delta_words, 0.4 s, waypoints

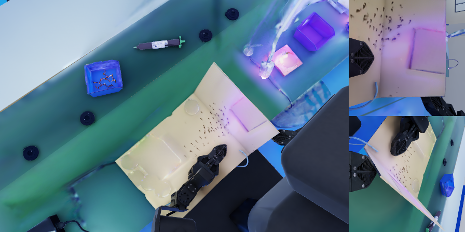R 329 859 145, -83 52 21, 24 -1 97, 0. L 173 937 111, 64 30 71, 74 3 -68, 0. Camera 959, 0 97 24, 100 0 0

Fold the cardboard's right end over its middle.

R left 60 up 30 near 40 ccw 19 tipleft 1 L left 2 down 18 near 10 tipnear 3 tipleft 1
